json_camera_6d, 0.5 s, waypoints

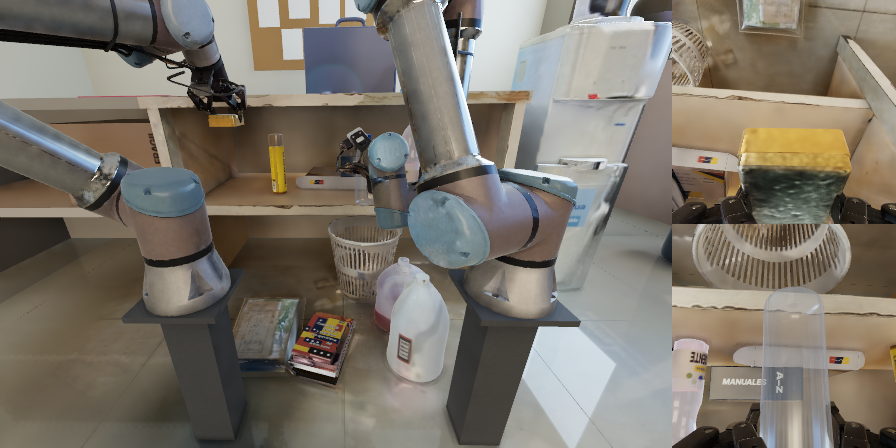R 86 -164 867, -6 -7 100, -100 3 -6, 53. L -303 -296 797, -2 46 89, -100 3 -4, 60. Camera 333, -1 -92 -38
{"right": {"position": [0.086, -0.164, 0.867], "rotation": [0.029, 0.997, 0.076, -0.998, 0.034, -0.060], "gripper": 0.053}, "left": {"position": [-0.303, -0.296, 0.797], "rotation": [0.048, 0.885, -0.463, -0.999, 0.031, -0.043], "gripper": 0.060}}

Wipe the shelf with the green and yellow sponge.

{"right": {"position": [0.082, -0.155, 0.898], "rotation": [0.029, 0.997, 0.078, -0.997, 0.034, -0.064], "gripper": 0.014}, "left": {"position": [-0.299, -0.338, 0.780], "rotation": [0.057, 0.885, -0.462, -0.998, 0.035, -0.057], "gripper": 0.019}}
